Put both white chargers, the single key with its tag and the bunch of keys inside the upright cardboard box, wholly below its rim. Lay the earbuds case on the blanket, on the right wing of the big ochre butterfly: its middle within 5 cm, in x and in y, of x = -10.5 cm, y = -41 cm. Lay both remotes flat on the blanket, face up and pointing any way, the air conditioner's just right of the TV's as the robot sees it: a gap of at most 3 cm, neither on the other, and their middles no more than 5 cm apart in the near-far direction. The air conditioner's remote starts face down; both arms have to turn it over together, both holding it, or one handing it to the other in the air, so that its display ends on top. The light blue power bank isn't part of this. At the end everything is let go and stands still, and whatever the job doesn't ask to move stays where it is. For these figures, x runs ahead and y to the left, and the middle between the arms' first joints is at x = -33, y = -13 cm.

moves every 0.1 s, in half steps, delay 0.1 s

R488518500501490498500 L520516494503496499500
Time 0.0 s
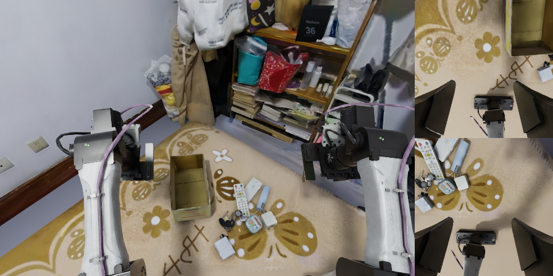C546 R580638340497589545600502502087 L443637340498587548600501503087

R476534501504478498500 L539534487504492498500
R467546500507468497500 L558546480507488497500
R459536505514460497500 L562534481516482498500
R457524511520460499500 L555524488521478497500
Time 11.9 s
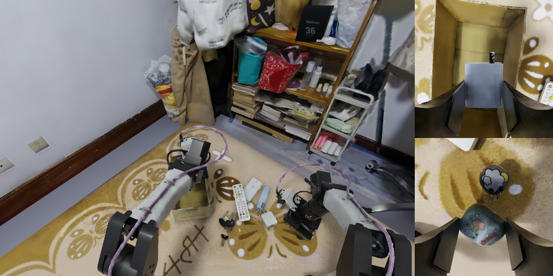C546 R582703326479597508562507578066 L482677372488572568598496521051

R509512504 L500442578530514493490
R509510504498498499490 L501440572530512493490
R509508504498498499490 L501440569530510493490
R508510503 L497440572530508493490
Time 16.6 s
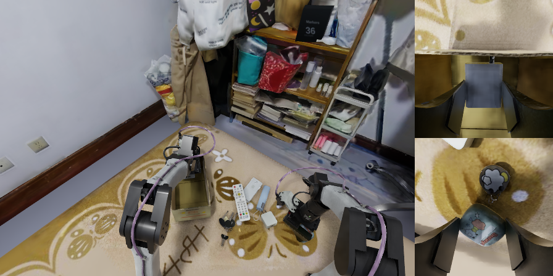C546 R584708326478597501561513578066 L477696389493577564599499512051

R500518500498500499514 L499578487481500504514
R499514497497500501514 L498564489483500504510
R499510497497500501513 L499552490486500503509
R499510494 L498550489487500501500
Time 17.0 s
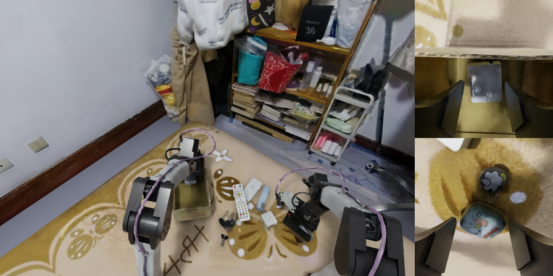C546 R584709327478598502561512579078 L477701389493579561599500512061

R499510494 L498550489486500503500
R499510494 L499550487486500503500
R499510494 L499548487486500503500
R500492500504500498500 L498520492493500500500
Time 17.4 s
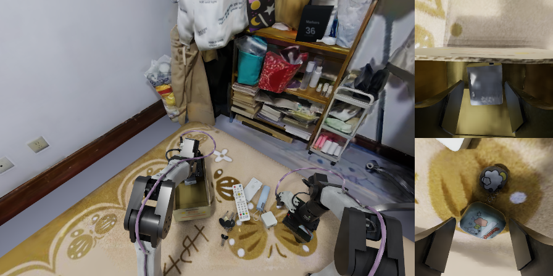C546 R584709327478598502561512579079 L477704389492580559599501512061

R501474506514500497500 L499486497501498498500
R499448513528502494500 L502454501508500498500
R495422523541504491500 L503432502514500497500
R470426535540514497500 L501402506520500494500
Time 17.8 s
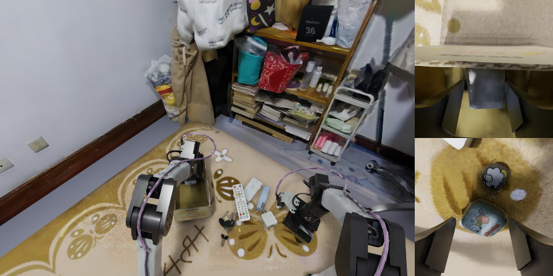C546 R584705327481597511561503579079 L476706388492581558599501512061

R445442541533526504500 L500374507529498492500
R441468536520524510500 L501380506526498493500
R433476538516530515495 L501382498526500493500
R429470544520536517495 L500390496523500494500
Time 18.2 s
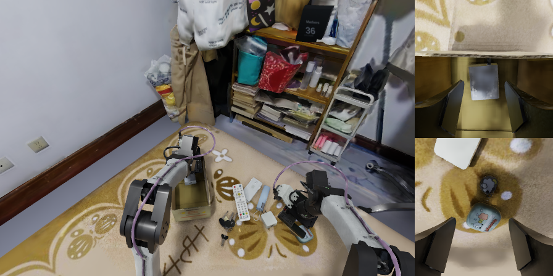C546 R578699331481596522567496574078 L477694390494575566599498512061

R431470544521534516500 L500404493520500494500
R429468547522536517500 L498408492520500494500
R427468550524540518500 L499412490518500495500
R435472546522536517500 L499426490515500495500
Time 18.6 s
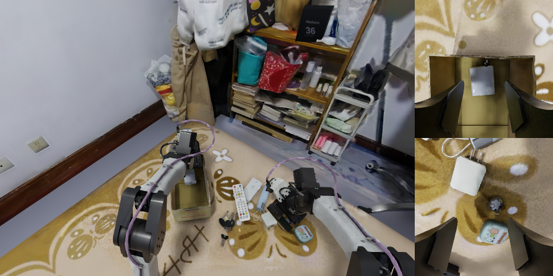C546 R567697335479593530576497564074 L477684391495569572599495511061

R431472551524538518495 L499442490512500496500
R428472556527542517495 L499454490509500497500
R435472553525536516500 L499460490507500497500
R430476557527538517500 L499462490507500497500
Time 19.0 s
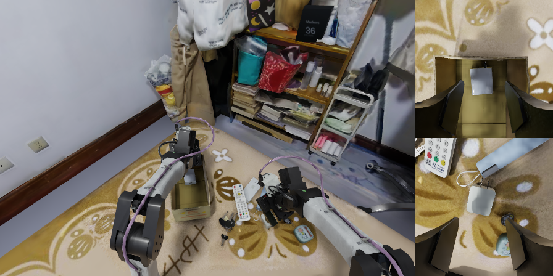C546 R555696340478589540586498551070 L477681391496567574599494511061

R428480563527542520500 L499462490507500497500
R434486558524536518500 L501466491506500499500
R434490558524536518494 L501480491
R441488555524536518494 L499498494
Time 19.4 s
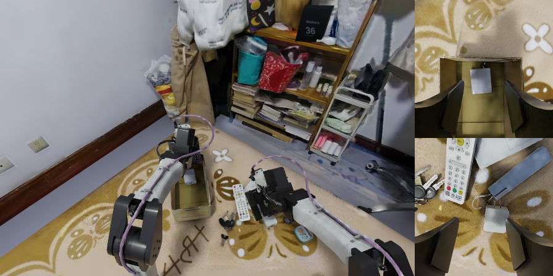C546 R546696345480585549593500538067 L477675390497564577599492511061

R442486553525532516500 L498508496
R449484550524530515500 L498508499
R465482544518524512500 L500506500
R468482539518520512500 L499504502
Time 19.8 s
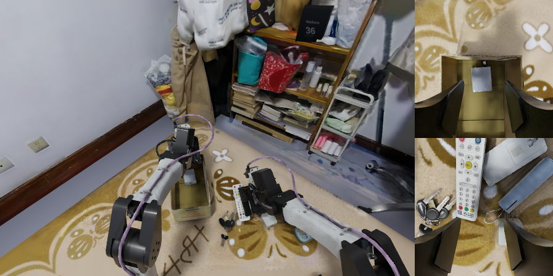C546 R540697348483582555596502528064 L477675389496565576599493511061

R469480537517516511500 L499504502
R464478537518514512500 L501504503
R466478535517512511500 L501504503
R467476536518512509500 L501504503
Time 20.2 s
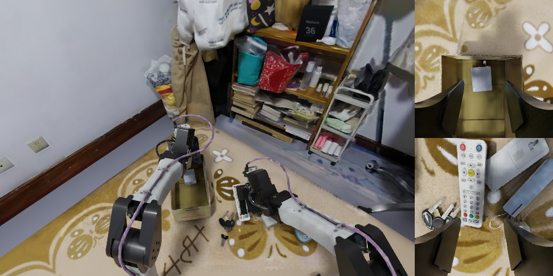C546 R537698350485580558598503521064 L477675389496565576599493511061

R467476536518512509500 L501504503
R464474537518512509500 L501504503
R469472537518510509500 L501504503
R473468535518508509500 L501504503
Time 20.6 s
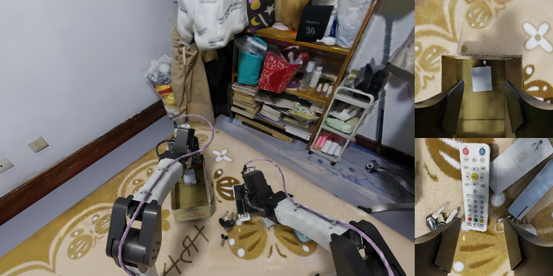C546 R535699351487580559598504518064 L477675389496565576599493511061

R477466535518506509500 L501504503
R478466534516504508500
R478466531516502508500
R478468531515502507500
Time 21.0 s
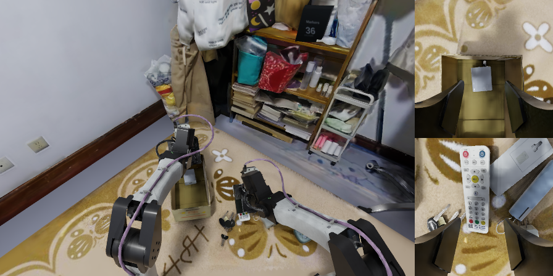C546 R535699352487579560599504516064 L477675389496565576599493511061

R480470527515502507500
R485474524511502505500
R491486513507502504500
R497494505
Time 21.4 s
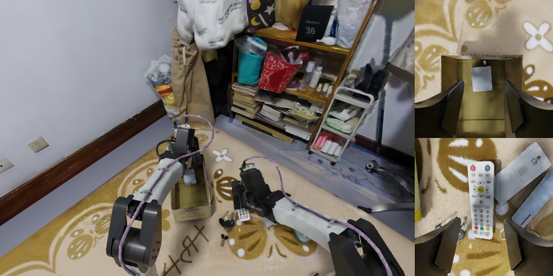C546 R532695355486574565599506515064 L477676389496566575599493511061

hold
hold
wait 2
R497524501492496495500
R495542504488494490500
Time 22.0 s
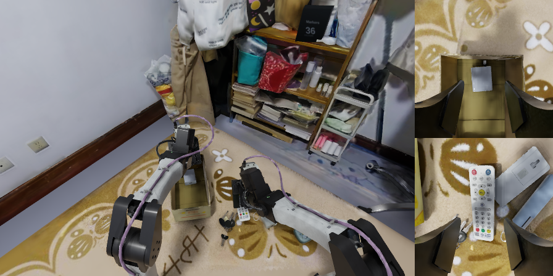C546 R532695355485574565599507515064 L477676389496566575599493511061

R495542504488494490500
R498540496489494491500
R500530496491494492500
R499530497491494492500
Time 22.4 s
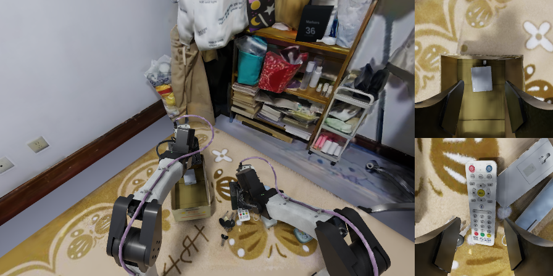C546 R531702356488579560599504515064 L477676389496566575599493511061

R501524498493494493500
R502520497494494494500
R502516497494494494500
R502520497494494494500
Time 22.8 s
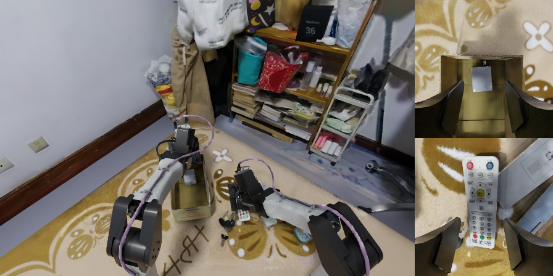C546 R531705356489581558599503515064 L477676389496565576599493511061

R500522496493494493500
R502522494492494495500
R503520495494494494500
R503514495496494495500
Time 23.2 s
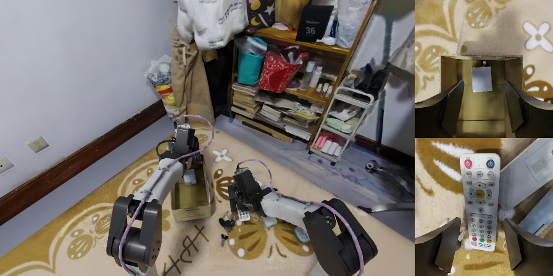C546 R532708355491583555599501514064 L477676390496565576599493511061

R503510495496494495500
R503508495498494496500
R503508495498494496500
R503508495498494496500
R504508493496494495500
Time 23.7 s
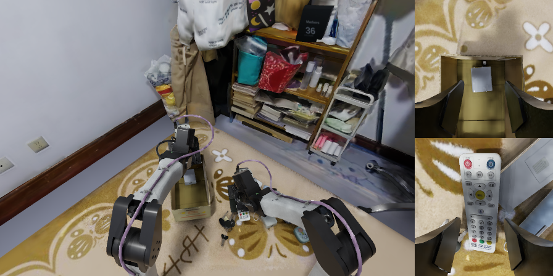C546 R531709356491583555599501515064 L477676390496565576599493511061

R503508492495496497500
R502506494
R502504494
R500502496
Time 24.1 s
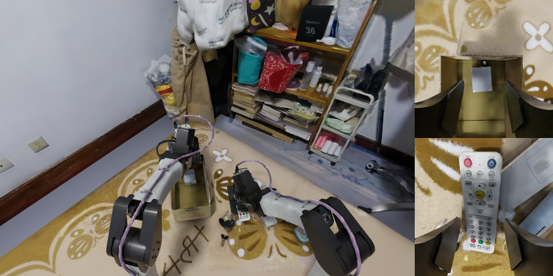C546 R532709355491583555599500516064 L477676390496565576599493511061

R500502496
R500502496
R500502496
R500502496
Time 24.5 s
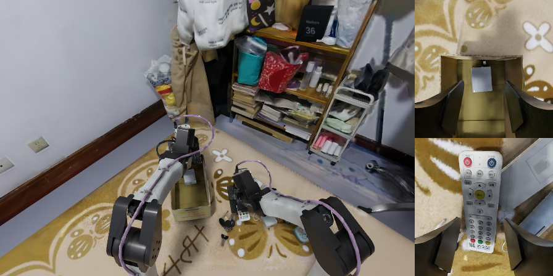C546 R532709355491583555599499517064 L477676390496565576599493511061

hold
hold
hold
hold
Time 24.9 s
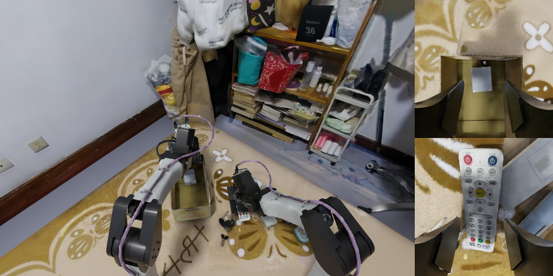C546 R532710355491584554599500517064 L477676390496565576599493511061

hold
R500500500502500501460
R500500500502500501460
R500500500500500500460
